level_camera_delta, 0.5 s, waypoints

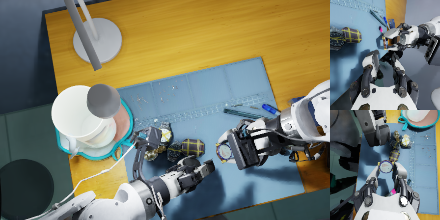R 137 733 85, -71 67 -22, -30 0 95, 37. L 81 706 49, 79 46 42, 49 -87 3, 31. Camera 826, 0 97 24, 100 0 0

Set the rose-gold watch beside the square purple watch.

R500499501500500500485 L512509515492490493499
